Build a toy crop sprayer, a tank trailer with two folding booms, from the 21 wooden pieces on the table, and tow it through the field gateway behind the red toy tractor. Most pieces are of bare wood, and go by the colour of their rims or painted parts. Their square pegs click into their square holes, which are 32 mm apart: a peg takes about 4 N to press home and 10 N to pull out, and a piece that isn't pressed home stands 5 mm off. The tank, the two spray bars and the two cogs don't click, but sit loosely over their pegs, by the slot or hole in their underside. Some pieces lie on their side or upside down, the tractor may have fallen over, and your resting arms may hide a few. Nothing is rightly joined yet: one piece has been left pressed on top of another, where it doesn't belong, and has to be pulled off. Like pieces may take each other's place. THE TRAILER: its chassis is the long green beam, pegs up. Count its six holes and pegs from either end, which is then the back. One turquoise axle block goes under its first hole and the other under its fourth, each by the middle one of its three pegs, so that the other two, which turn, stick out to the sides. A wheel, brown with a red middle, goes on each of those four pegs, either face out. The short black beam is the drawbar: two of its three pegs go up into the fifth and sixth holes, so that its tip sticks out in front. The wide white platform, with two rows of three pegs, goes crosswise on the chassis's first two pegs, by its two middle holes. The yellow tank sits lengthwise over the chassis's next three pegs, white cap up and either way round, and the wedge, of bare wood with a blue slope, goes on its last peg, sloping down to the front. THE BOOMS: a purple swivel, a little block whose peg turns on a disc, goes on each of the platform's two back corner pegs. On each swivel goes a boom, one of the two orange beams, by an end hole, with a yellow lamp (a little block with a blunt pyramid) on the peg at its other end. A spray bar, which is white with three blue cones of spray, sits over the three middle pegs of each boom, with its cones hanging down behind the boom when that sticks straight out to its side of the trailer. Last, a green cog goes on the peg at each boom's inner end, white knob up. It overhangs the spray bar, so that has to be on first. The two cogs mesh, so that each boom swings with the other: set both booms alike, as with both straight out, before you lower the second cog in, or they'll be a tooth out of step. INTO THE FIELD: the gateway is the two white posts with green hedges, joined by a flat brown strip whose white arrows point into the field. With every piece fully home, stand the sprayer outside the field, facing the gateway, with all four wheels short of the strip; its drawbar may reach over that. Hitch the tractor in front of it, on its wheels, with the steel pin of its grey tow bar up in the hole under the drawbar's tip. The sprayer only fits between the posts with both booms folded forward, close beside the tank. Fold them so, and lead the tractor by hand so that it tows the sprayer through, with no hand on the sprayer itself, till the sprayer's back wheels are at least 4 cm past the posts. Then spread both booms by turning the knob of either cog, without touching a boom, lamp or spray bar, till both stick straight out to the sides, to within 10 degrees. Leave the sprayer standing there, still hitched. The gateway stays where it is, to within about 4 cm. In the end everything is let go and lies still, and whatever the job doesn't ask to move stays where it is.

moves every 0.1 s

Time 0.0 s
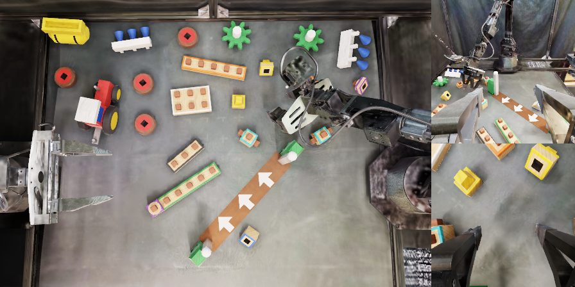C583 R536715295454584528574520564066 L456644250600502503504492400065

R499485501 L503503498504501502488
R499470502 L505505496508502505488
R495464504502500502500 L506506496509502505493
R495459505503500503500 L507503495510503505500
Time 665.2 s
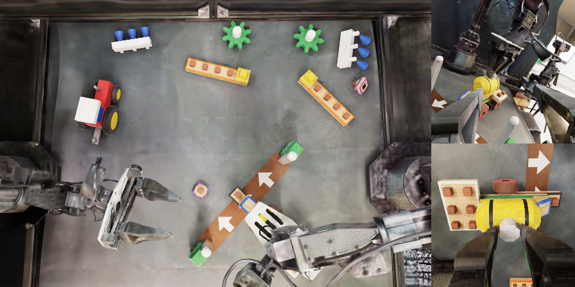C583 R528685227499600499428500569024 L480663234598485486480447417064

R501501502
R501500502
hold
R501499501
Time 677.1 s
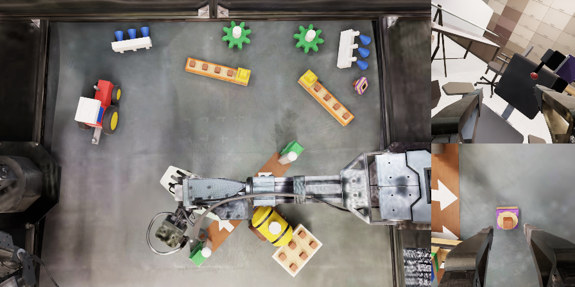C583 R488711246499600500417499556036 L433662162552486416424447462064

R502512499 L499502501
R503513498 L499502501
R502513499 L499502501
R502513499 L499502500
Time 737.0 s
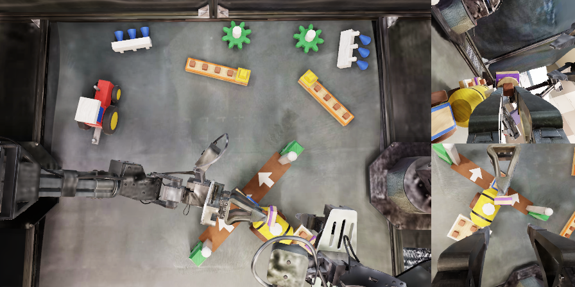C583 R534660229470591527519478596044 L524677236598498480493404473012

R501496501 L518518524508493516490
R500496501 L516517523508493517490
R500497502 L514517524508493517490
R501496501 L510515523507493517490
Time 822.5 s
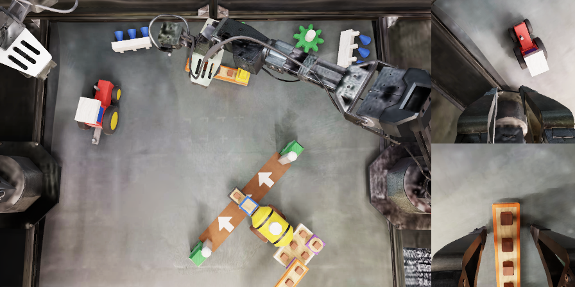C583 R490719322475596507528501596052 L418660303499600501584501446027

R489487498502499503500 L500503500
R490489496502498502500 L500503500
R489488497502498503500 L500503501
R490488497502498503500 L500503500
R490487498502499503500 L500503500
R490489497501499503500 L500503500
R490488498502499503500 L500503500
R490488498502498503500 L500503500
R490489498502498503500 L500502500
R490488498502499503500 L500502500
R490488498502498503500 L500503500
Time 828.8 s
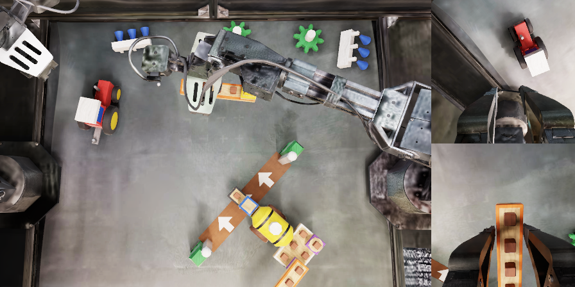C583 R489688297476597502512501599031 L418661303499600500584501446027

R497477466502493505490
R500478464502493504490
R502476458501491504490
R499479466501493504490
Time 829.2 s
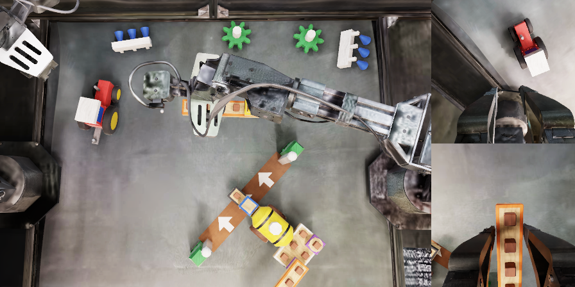C583 R490685286476597500504501600031 L418661303499600500584501446027

R501479466501493504490
R504480464502492504490
R506479458501491505490
R503481466501492504490
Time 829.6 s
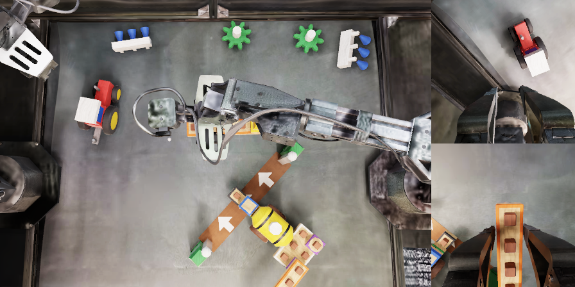C583 R493684277476597498498501600031 L418661303499600500584501446027

R505483467501492504490
R509483465501492504490
R512482458501491504490
R506484467501492504490
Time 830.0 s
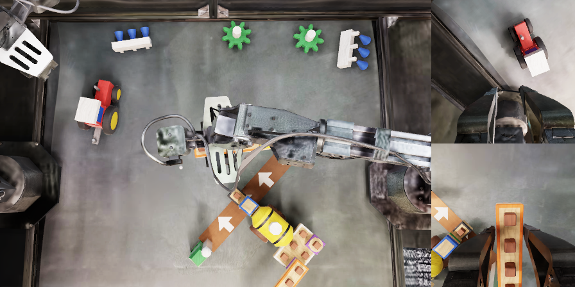C583 R497682265476597496489501599031 L418661303499600500584501446027

R509486468501492504490
R513486468501492503490
R516486463501491503490
R510487469500492504490
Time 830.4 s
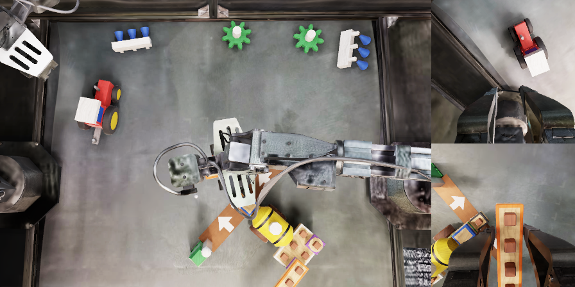C583 R501681256476597495482501598031 L418661303499600500584501446027

R513489470500492504490
R517490469500492503490
R521490464501490503490
R513490470500492503490
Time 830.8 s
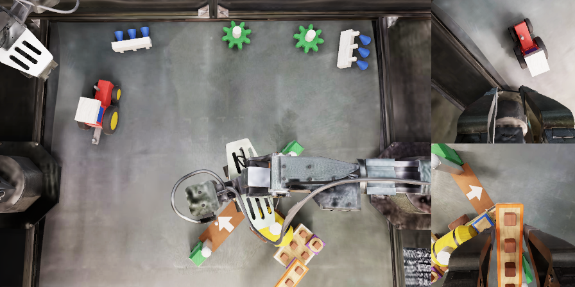C583 R508680247476597493473501596031 L418661303499600500584501446027

R515491472500492503490
R520493472500492503490
R525493467500490503490
R517493474500492503490
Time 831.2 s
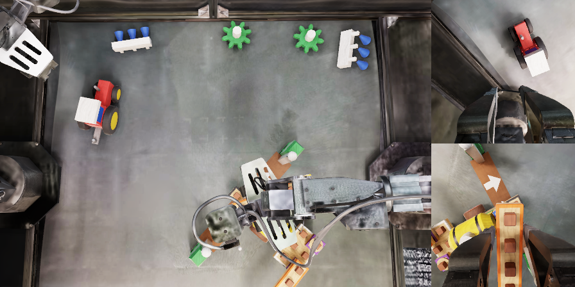C583 R515680238477597491466501594031 L418661303499600500584501446027

R518495476500492503490
R523497475500491503490
R529498471500490502490
R519497476500491502490
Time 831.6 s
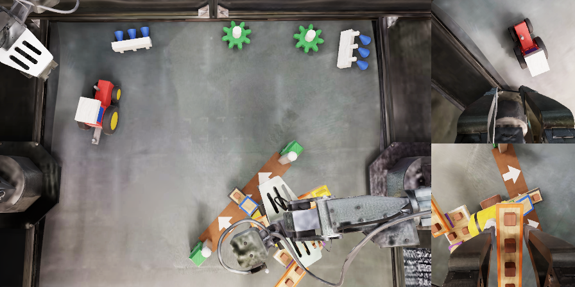C583 R524680231477597489457500590031 L418661303499600500584501446027

R520499479500491502490
R525500480500491503490
R532502476500490502490
R521500480500491502490
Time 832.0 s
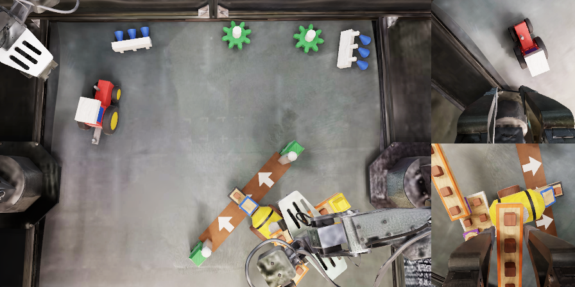C583 R534681224479597487448500585031 L418661303499600500584501446027

R523502483500491502490
R528504483500491502490
R534506480500489502490
R523504484499492501490
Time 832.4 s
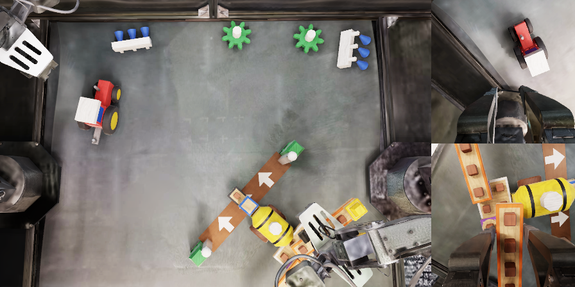C583 R543683220479597485441500581031 L418661303499600500584501446027

R523506487499492501490
R526508489500492501490
R527507488500491501490
R524507488500491501490
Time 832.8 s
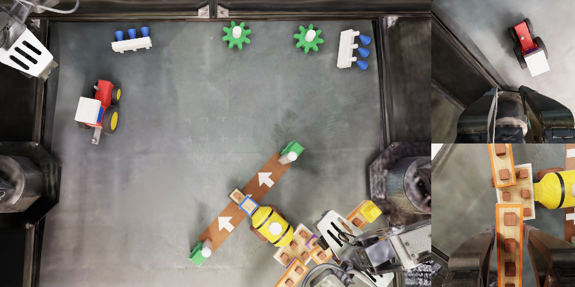C583 R553686217481597483433500575031 L418661303499600500584501446027

R515504492500494501490
R510506493500496501490
R508508495500497501490
R506509495500497501490
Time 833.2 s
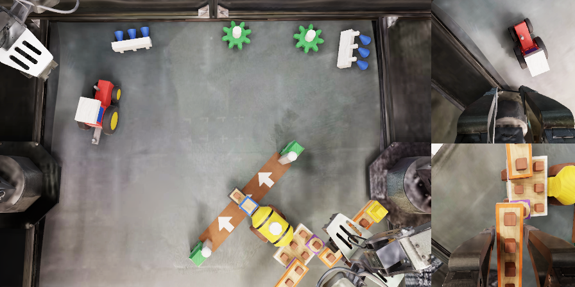C583 R557689216481597482430499572031 L418661303499600500584501446027

R505507495499497501490
R504506495500497500490
R504506495
R504506494499497500490
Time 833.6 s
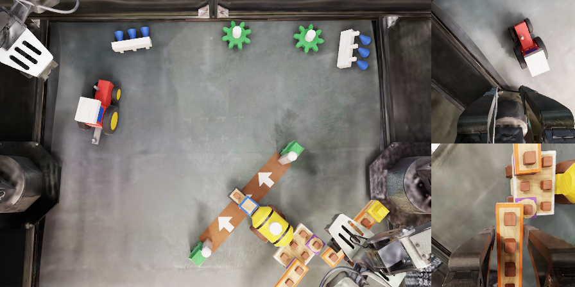C583 R559691215482597482429500571031 L418661303499600500584501446027

R504507495
R502504495
R501501496
R500500496
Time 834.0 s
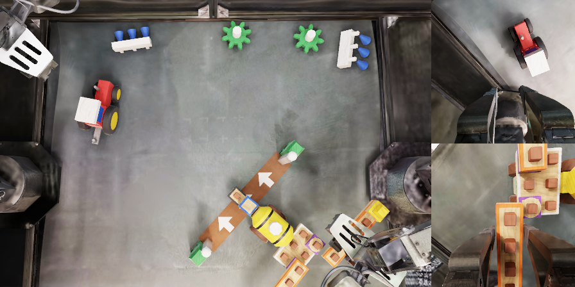C583 R560693215482597481429500570031 L418661303499600500584501446027

R499500496
R499500496
R499500496
R499500496
R499500496
R499500496
R499499496
R499500496
R499500496
R500500496
R493499500
R489500504
R485499506501499501490
R485498504
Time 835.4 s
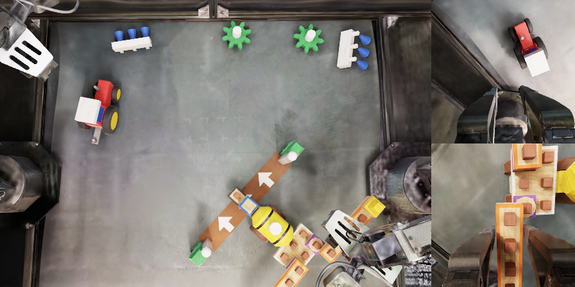C583 R559694217483597482428500569031 L418661303499600500584501446027

R486498502
R487498501499498501490
R486498502
R486497502
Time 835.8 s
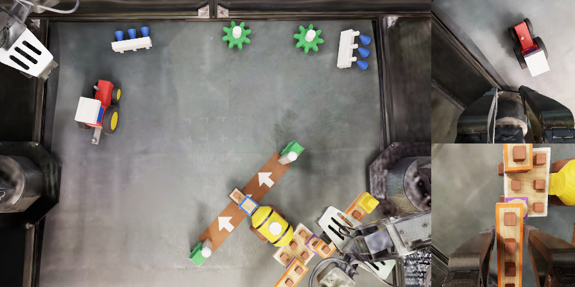C583 R556694219483597481427500568031 L418661303499600501584501446027

R487498502
R490499501
R491498499
R494499497
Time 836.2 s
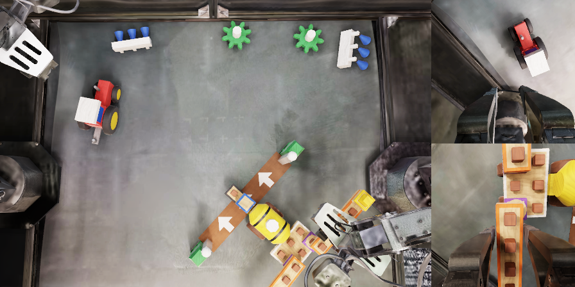C583 R555694220483597481427500569031 L418661303499600501584501446027

R494498497
R495498497
R494498497
R495498497
R495498497
R494499497
R494498497
R495498497
R495499497
R495498497
R495499497
R495498497
R495495497
R495491498500500502490
R495492498
R495493497
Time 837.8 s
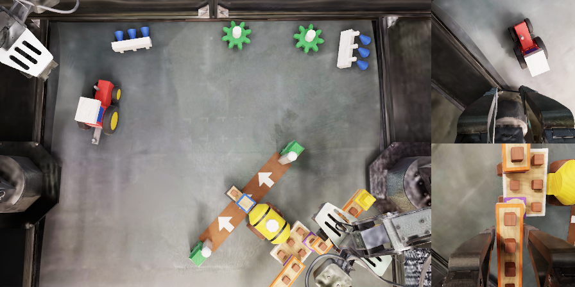C583 R555693220482597481427500569031 L418661303499600500584501446027

R493497498
R491499499
R490499499500499501490
R490500500
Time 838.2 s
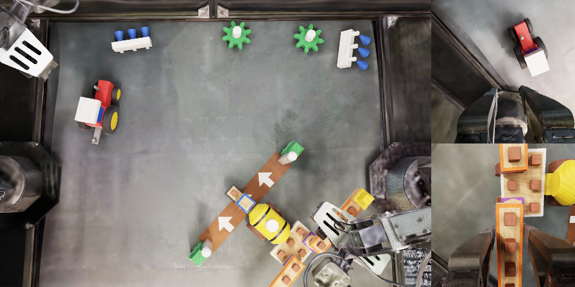C583 R554694221482597482427500569031 L418661303499600500584501446027

R488499499
R490499499
R491497499
R494498497
